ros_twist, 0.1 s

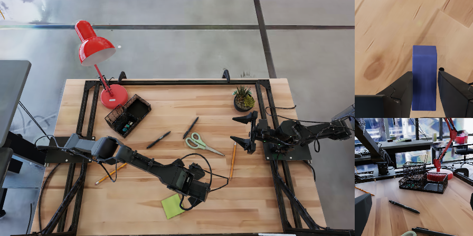R 30 -220 192, 24 97 1, 97 -24 -7, 80. L -157 -43 59, 18 -28 -94, -85 -52 0, 19. Camera -305 23 1026, 42 -2 -91, -2 -100 1

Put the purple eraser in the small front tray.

right_twist: {linear: {x: 0.000, y: 0.000, z: 0.000}, angular: {x: 0.00, y: 0.00, z: 0.00}}
right_gripper: {position: 0.080}
left_twist: {linear: {x: 0.008, y: 0.006, z: 0.002}, angular: {x: 0.00, y: 0.00, z: 0.00}}
left_gripper: {position: 0.000}
